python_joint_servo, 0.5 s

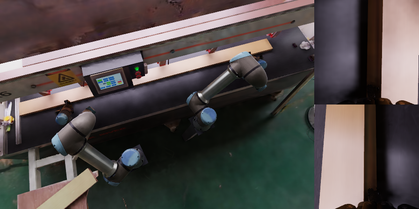R joints 4 -46 100 -175 -54 -148, 344 -1009 6, 61 -38 -69, -70 13 -70, 0. L joints 110 -50 109 -190 -108 113, 656 601 6, 70 -8 -71, 70 -13 70, 0. Camera -119 172 1387, 29 -15 -94, -46 -89 0
right.servo_j([0.079, -0.812, 1.742, -3.061, -0.946, -2.578])
right.gripper.move(0.000)
left.servo_j([1.921, -0.870, 1.897, -3.319, -1.890, 1.975])
left.gripper.move(0.000)

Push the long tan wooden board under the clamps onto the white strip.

right.servo_j([0.200, -0.685, 1.573, -3.155, -0.946, -2.390])
left.servo_j([1.858, -0.728, 1.685, -3.361, -1.884, 1.896])
